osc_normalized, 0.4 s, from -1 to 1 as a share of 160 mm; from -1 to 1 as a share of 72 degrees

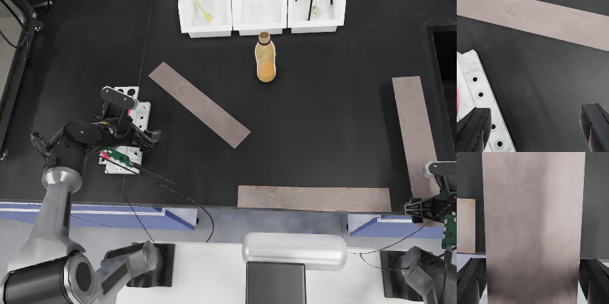R 135 -336 61, 23 2 -97, 7 -100 0, 64. L 296 305 147, 50 -20 -84, -42 -91 -3, 63. Camera -20 -9 834, 34 14 -93, 4 -99 -14

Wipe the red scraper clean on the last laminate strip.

[0.000, 0.000, 0.000, 0.000, 0.000, 0.000, 0.51, -0.136, 0.438, -0.051, -0.013, -0.023, 0.230, -0.24]
